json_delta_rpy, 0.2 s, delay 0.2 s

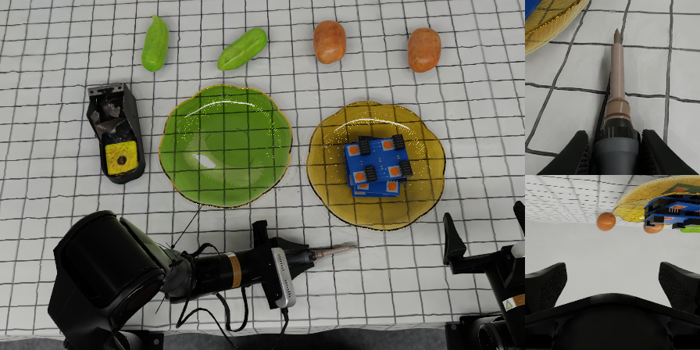R 180 -279 131, 96 9 -26, -11 99 -5, 100. L 147 -7 19, 19 -85 -49, -98 -18 -7, 26. Camera -1 26 861, 34 4 -94, -3 -100 -5

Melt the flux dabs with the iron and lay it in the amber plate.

{"right": {"position": {"x": 0.1, "y": 1.7, "z": 4.3}, "rotation": {"roll": 4.3, "pitch": 4.0, "yaw": -1.2}}, "left": {"position": {"x": 0.2, "y": -1.3, "z": 28.1}, "rotation": {"roll": 0.1, "pitch": -4.0, "yaw": 1.0}, "grip": 0.00}}
